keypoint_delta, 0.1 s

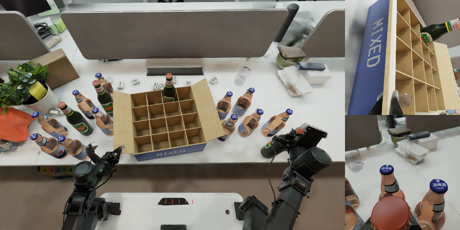R 484 652 280, 40 30 87, 91 2 -42, 29. L -227 740 243, 40 37 84, 56 -82 10, 4. Camera 896, 0 87 48, 100 0 0

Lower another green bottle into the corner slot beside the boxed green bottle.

R489429500522478495470476521 L500500500497504499503496500
